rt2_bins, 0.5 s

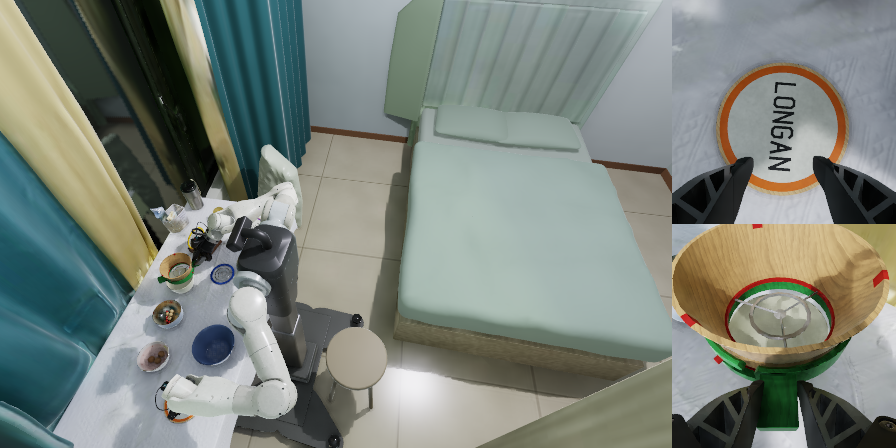R 422 -131 113, 53 48 -70, 67 -74 0, 24. L 230 436 85, 33 -9 -94, -26 -97 0, 43. Camera -374 658 1519, 10 -62 -78, -99 -16 0

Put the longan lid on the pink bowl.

0 133 135 117 128 128 128 255 128 128 128 128 128 128 119
